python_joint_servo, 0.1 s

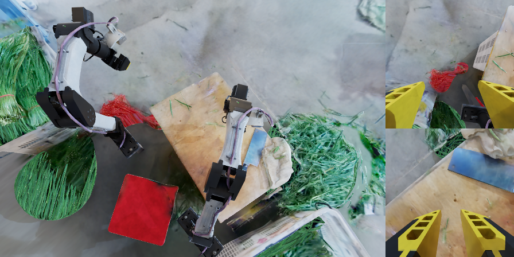R joints 33 133 121 -70 18 75, 432 -60 82, 27 -20 -94, -68 -73 -4, 33. L joints 52 79 76 -69 17 40, 213 478 199, 41 6 -91, 17 -99 1, 93. Camera 105 -113 898, 19 21 -96, 75 -66 0
right.servo_j([0.577, 2.324, 2.104, -1.224, 0.313, 1.306])
right.gripper.move(0.033)
left.servo_j([0.915, 1.370, 1.318, -1.202, 0.295, 0.692])
left.gripper.move(0.093)

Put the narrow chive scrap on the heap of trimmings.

right.servo_j([0.650, 2.404, 2.188, -1.331, 0.302, 1.448])
right.gripper.move(0.034)
left.gripper.move(0.094)
